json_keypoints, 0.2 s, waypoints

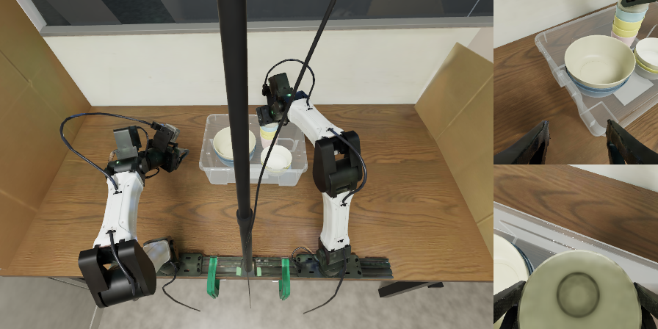R 506 -77 188, 58 21 -79, 34 -94 0, 76. L 307 220 240, 71 -47 -52, -55 -83 1, 45. Camera -190 -15 882, 56 3 -83, 2 -100 -2
{"right": {"points": [437.1, -102.2, 282.8, 489.8, -31.3, 188.4, 522.8, -121.9, 188.0]}, "left": {"points": [221.9, 276.8, 302.3, 289.2, 193.0, 239.8, 325.0, 247.1, 239.4]}}

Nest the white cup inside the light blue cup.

{"right": {"points": [431.4, -108.0, 277.3, 494.3, -58.2, 184.0, 511.3, -110.3, 183.7]}, "left": {"points": [222.0, 276.9, 302.1, 289.0, 192.8, 239.6, 325.1, 247.3, 239.1]}}
